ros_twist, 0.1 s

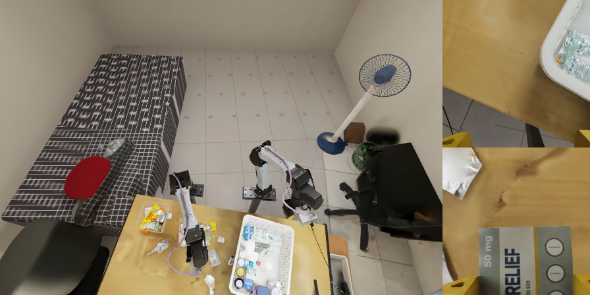R 403 -106 62, 38 0 -92, 9 -100 3, 50. L 198 354 265, 40 14 -91, 33 -94 0, 54. Camera 482 18 1269, -54 -3 -84, -6 100 0

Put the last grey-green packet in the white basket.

right_twist: {linear: {x: -0.060, y: 0.059, z: 0.101}, angular: {x: -0.12, y: -0.03, z: 0.72}}
right_gripper: {position: 0.048}
left_twist: {linear: {x: 0.000, y: 0.000, z: 0.000}, angular: {x: 0.00, y: 0.00, z: 0.00}}
left_gripper: {position: 0.055}
